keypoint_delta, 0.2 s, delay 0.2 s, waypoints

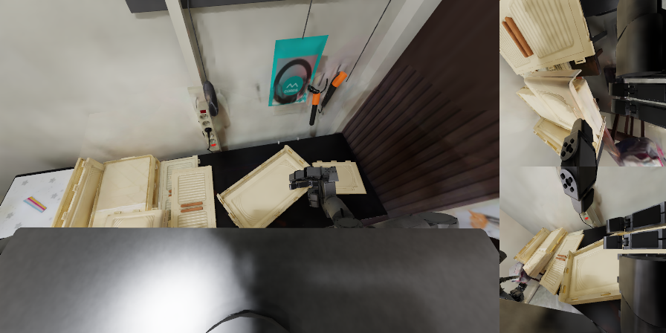R 168 614 266, -95 27 18, -25 -96 9, 46, tips -107 -45 147, -124 -94 148, -101 -112 149, -52 -80 39, -35 -101 38. L -424 780 -62, -52 35 78, 16 94 -31, 54, tips -108 51 145, -127 108 140, -103 126 142, -47 84 41, -28 103 42. Base. Camera 906, 0 88 48, 100 1 0

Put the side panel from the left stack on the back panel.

R501500500498496500500504499t499500500i500500500m500500500r500500499l500500499 L499500499500496502501504499t499500500i500500499m500500499r500500499l500500499 B501487487
